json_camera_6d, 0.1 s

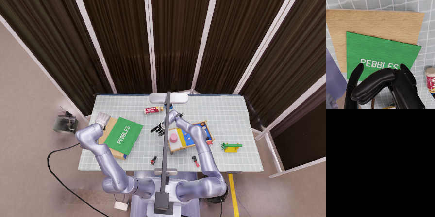R -81 171 1294, -97 12 22, 22 1 97, 32, tips -30 92 112, -49 118 134, -43 80 79, -55 82 65, -70 76 55. L -405 115 1236, 18 53 83, 19 -85 50, 70, tips 32 81 127, 50 136 140, 44 69 83, 55 73 67, 70 70 57. Camera 1348, -1 -51 -86
{"right": {"position": [-0.081, 0.171, 1.294], "rotation": [-0.109, -0.993, 0.039, 0.224, 0.013, 0.975], "gripper": 0.032, "thumb": [-0.030, 0.092, 0.112], "index": [-0.049, 0.118, 0.134], "middle": [-0.043, 0.080, 0.079], "ring": [-0.055, 0.082, 0.065], "little": [-0.070, 0.076, 0.055]}, "left": {"position": [-0.405, 0.115, 1.236], "rotation": [-0.965, -0.062, 0.254, 0.185, -0.847, 0.499], "gripper": 0.070, "thumb": [0.032, 0.081, 0.127], "index": [0.050, 0.136, 0.140], "middle": [0.044, 0.069, 0.083], "ring": [0.055, 0.073, 0.067], "little": [0.070, 0.070, 0.057]}}

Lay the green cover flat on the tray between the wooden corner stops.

{"right": {"position": [-0.097, 0.182, 1.300], "rotation": [0.038, -0.994, 0.102, 0.183, 0.108, 0.977], "gripper": 0.030, "thumb": [-0.030, 0.092, 0.112], "index": [-0.049, 0.118, 0.134], "middle": [-0.043, 0.080, 0.079], "ring": [-0.055, 0.082, 0.065], "little": [-0.070, 0.077, 0.055]}, "left": {"position": [-0.405, 0.115, 1.236], "rotation": [-0.965, -0.062, 0.254, 0.186, -0.846, 0.499], "gripper": 0.070, "thumb": [0.031, 0.082, 0.126], "index": [0.050, 0.137, 0.140], "middle": [0.044, 0.069, 0.083], "ring": [0.055, 0.073, 0.067], "little": [0.070, 0.070, 0.057]}}
